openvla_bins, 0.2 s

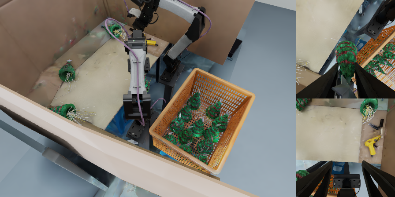R -54 -405 1080, -36 33 87, 45 -75 48, 62. L -44 -134 942, -1 29 96, 100 -8 3, 34. Camera 968, 0 -53 -85

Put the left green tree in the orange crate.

128 128 128 128 128 128 177 161 136 122 131 150 162 0
